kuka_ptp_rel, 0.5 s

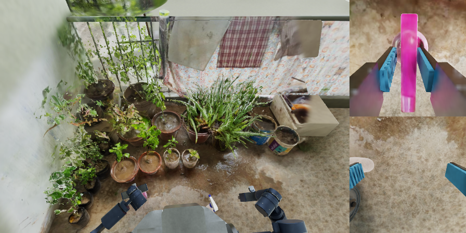R joints 107 -75 66 134 19 -127 -143, 278 -427 312, 28 3 -96, 1 -100 -3, 92. L joints -98 -89 143 -99 10 96 -69, 417 269 162, 29 8 -95, 28 -96 1, 24. Camera -45 22 1458, 66 -4 -75, -8 -100 -2

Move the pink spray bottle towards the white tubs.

R: GRIP(91.0)
L: PTP_REL {A1 -0.44, A2 -0.17, A3 0.01, A4 -1.79, A5 -0.22, A6 2.21, A7 0.38}
L: GRIP(0.0)
